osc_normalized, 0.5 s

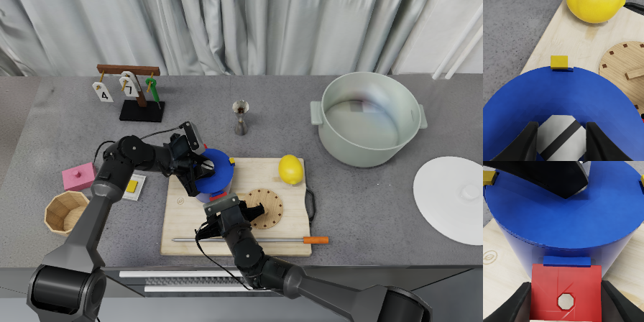R 315 56 91, 78 34 -52, 40 -92 0, 44. L 393 90 134, 25 -64 -73, -94 -35 -1, 28. Camera 3 -2 870, 48 1 -87, 0 -100 -1

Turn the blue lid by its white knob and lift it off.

[-0.004, 0.004, 0.000, 0.002, 0.001, -0.001, 0.27, -0.003, 0.001, 0.054, 0.000, 0.000, 0.000, 0.56]
